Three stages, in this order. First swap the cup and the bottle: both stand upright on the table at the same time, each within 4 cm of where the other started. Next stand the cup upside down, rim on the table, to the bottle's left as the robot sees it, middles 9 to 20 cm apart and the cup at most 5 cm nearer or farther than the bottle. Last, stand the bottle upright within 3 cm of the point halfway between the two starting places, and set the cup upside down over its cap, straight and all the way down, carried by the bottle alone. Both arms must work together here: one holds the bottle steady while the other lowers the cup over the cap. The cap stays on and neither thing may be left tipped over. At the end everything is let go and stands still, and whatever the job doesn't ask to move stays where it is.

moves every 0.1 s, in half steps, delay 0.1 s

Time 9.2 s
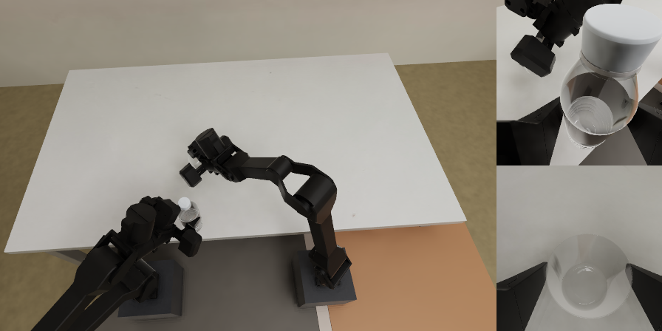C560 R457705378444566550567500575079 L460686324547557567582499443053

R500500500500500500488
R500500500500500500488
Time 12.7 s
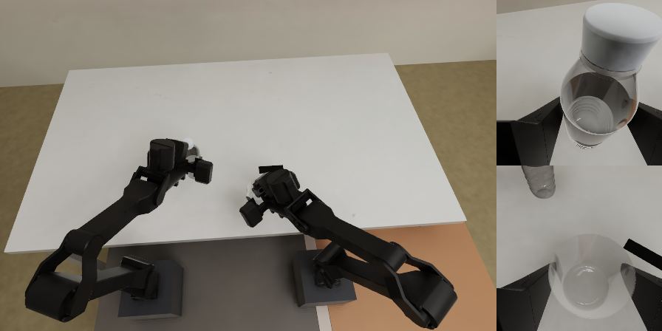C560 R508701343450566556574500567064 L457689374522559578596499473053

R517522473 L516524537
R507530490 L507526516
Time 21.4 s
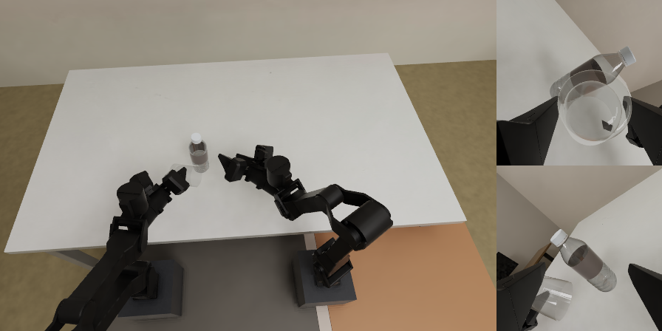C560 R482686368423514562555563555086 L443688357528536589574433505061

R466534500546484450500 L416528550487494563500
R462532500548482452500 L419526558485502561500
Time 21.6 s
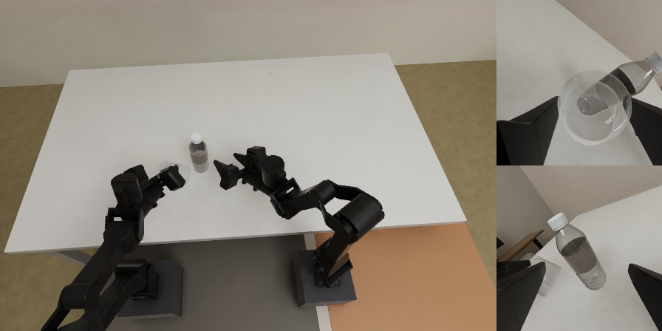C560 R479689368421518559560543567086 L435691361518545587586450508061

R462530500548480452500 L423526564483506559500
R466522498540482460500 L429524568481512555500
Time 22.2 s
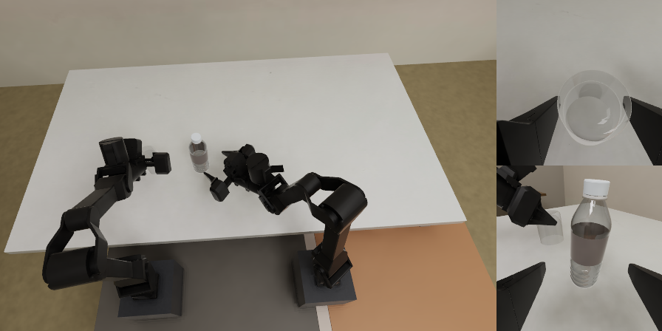C560 R472694368419525553555500583086 L417700378503565576600496499061

L494528508
L498520502
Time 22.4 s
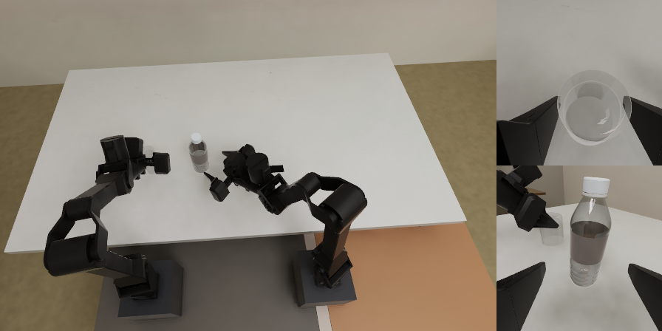C560 R472694368419525554555500583086 L416703379502565576600499498061

L500512500
L500502500500500500516
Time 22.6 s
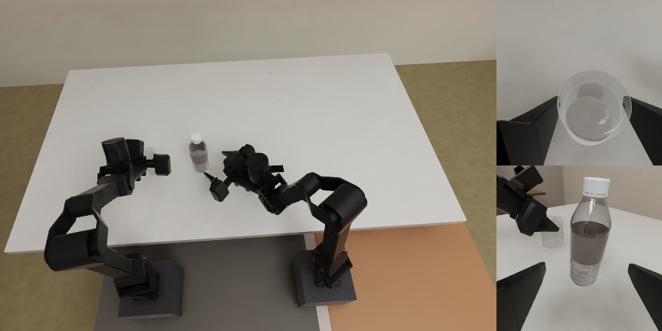C560 R472694368419525554555500583086 L416704379502565576600499498061

L500500500500500500516
L500500500500500500510
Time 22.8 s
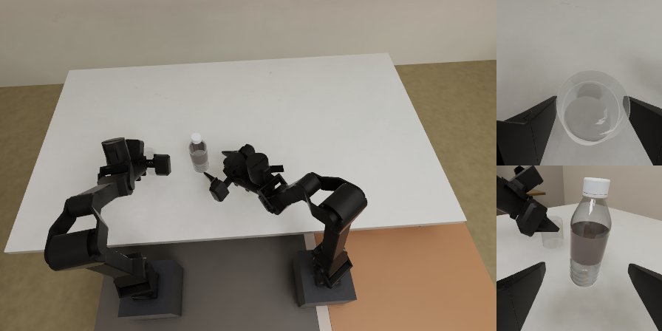C560 R472694368419525554556500583086 L416704379502565576600499498079

hold
hold
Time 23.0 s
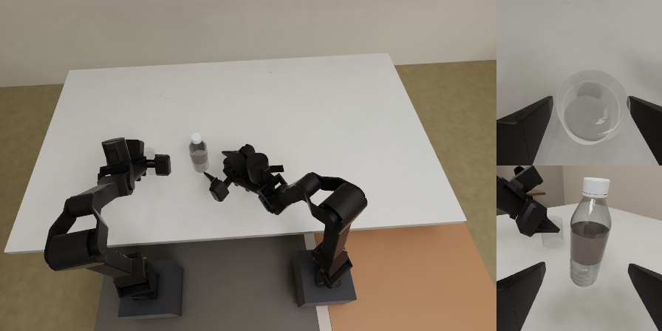C560 R472694368419525554556500583086 L416704379502565576600499498076

hold
R498510502
R498522504
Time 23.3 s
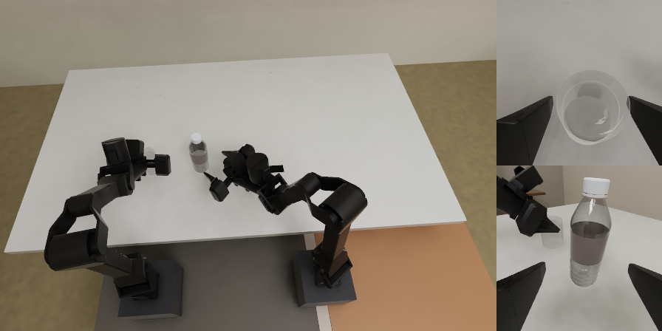C560 R472694368420525554556500583086 L416704379502565576600499498076

R491546510
R483564517
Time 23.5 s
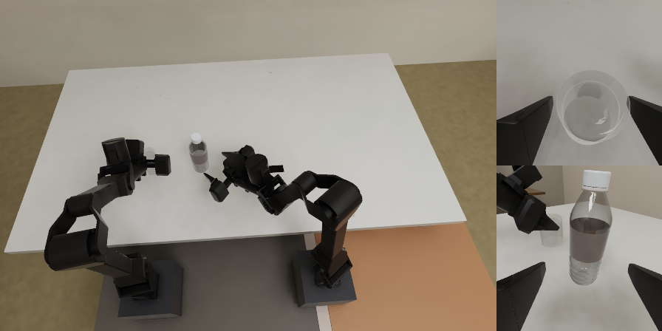C560 R471698369420525554556500583086 L416704379502565576600499498076

R463552530
R446532541
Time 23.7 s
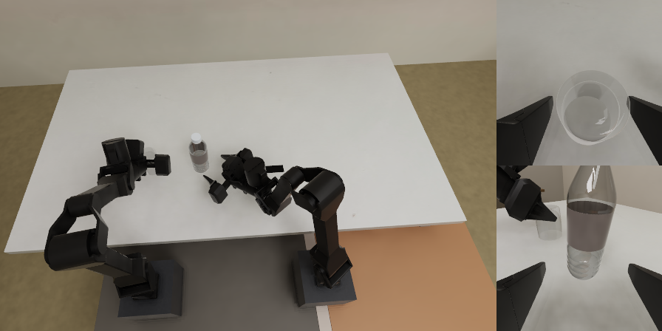C560 R468704371420525554556500583086 L416704379502565576600499498076

R442520541
R444518539
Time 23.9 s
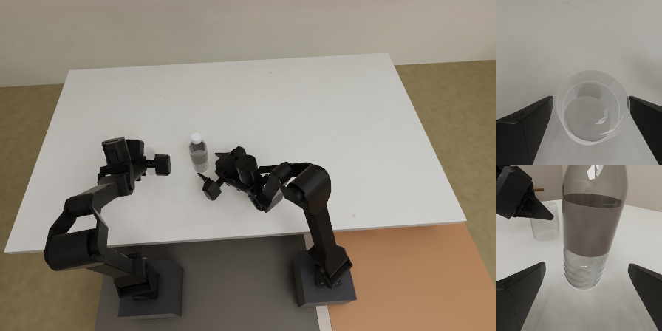C560 R462706376419525554555499583086 L416704379502565576600499498076

R459512526
R475508517
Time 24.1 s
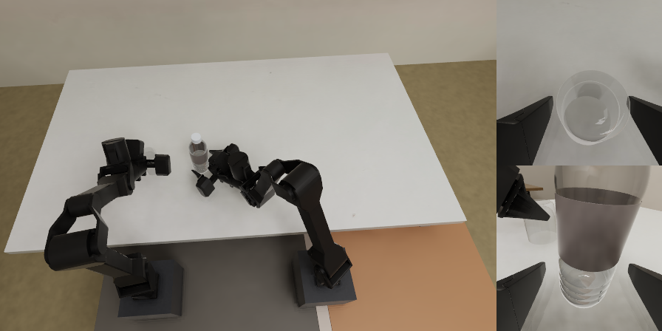C560 R457708379419525554555499583086 L416704379502565576600499498076

R490506506
R496504504
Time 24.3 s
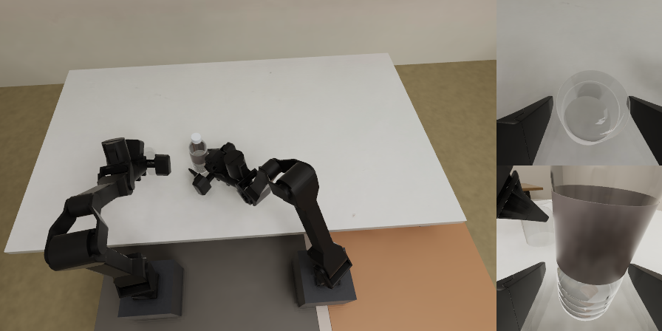C560 R456708380419525554555499583086 L416704379502565576600499498076

R498502500498502502494 L500500500500500500494
R498502500498502502494 L500500502500500500494
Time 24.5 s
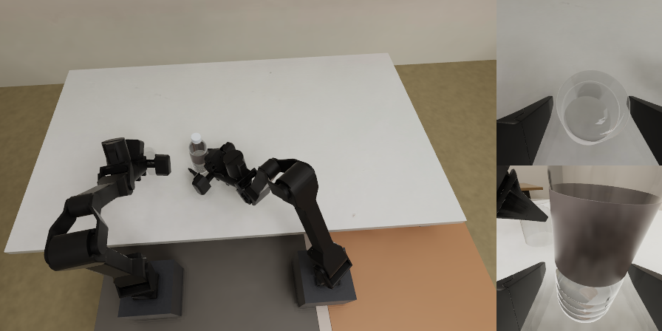C560 R456708380420525554556500583081 L416704379502565576600499498072

R500502500500500500488 L500500502500500500488
R500502500500500498488 L500500500500500500488
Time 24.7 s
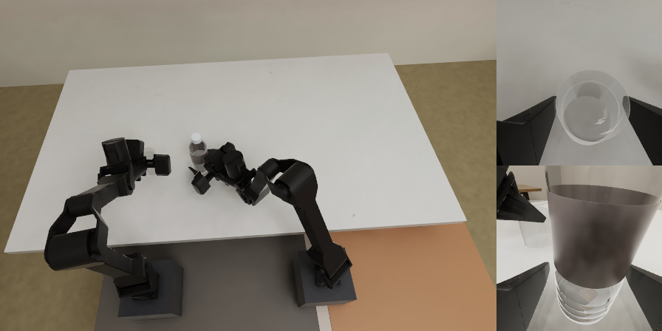C560 R456708380420525554556500583072 L416704379502565576600499498064

R500502500500500500488 L500500500500500500488
R500500500500500500488 L500500500500500500488
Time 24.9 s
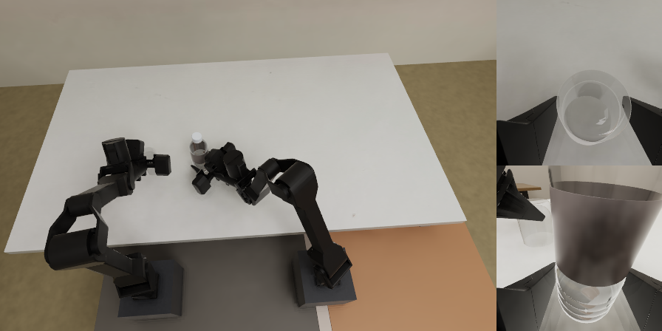C560 R456709380420525554556500583064 L416704379502565576600499498062

R500488500500500500488 L498476500500500500488
R500478500500500500488 L500454500500500500488
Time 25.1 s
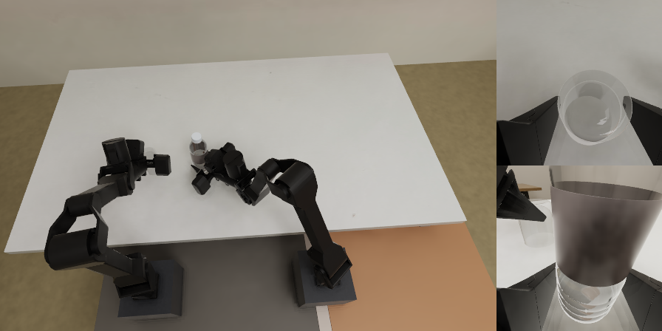C560 R456708380420526554556500583056 L416703379502566575600499498060

R500472500500500500488 L500442500500500500494
R500472500500500500488 L500444498500500500494
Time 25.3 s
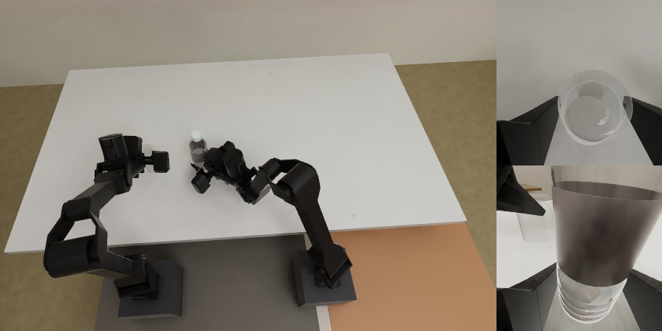C560 R456705380420525554556500583054 L416697379502566575600499498060

R500482500500500500488 L500464498500500500494
R500494500500500500494 L500488500500500500504
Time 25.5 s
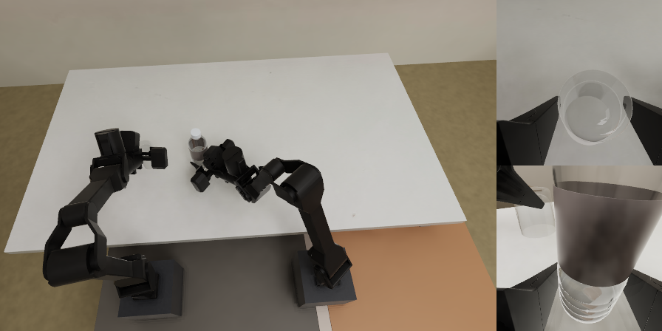C560 R456703380420526554556500583054 L416693379502566575600499498061

R500500500500500500494
R500498500500500500494
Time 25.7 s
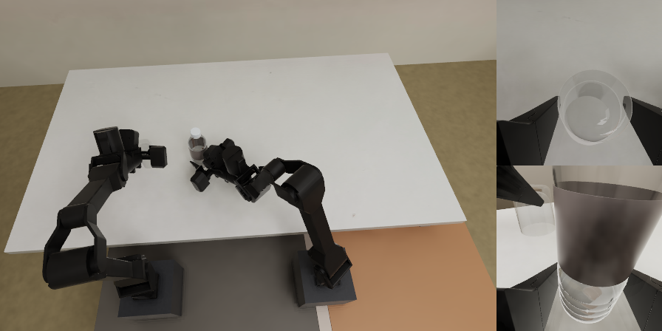C560 R456703380420526554556500583054 L416693379502566575600499498061

R508500494500502500504 L510496496
R513500487 L518492493500502500500
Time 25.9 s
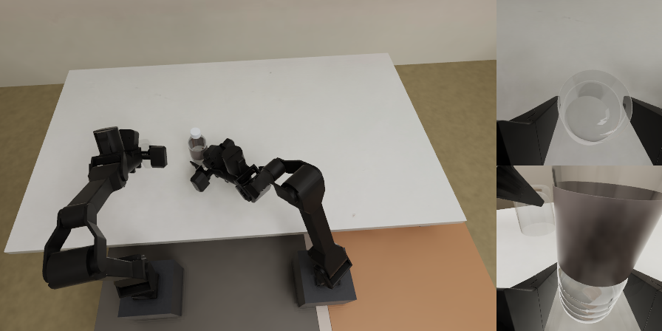C560 R456703380420526554556500583054 L417693379503566575600499498061

R542504466500508500500 L549478482500510500500
R568506451500514500500 L575464470500516500500
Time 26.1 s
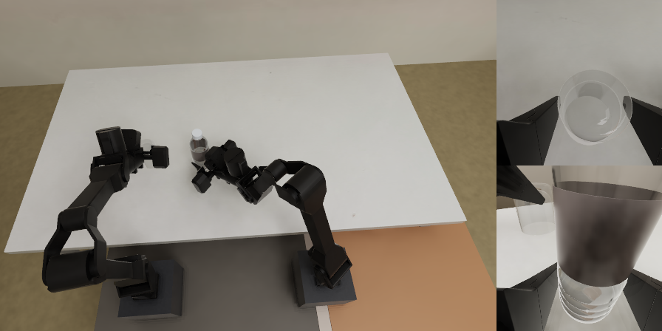C560 R460703377421526556558500582054 L420691378504566575600499495061

R587506440500518500500 L596450465498520500500
R595506433498518500500 L600440465498522500500
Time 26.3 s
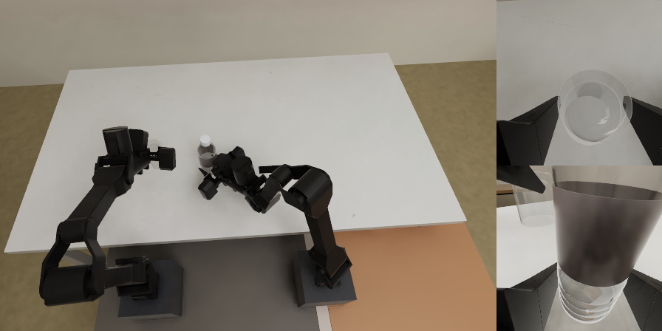C560 R468704371425526561563499578054 L430686374510566574599499488061

R581510440500514502500 L602430467500524500500
R565516447500510502500 L601426471500524500500
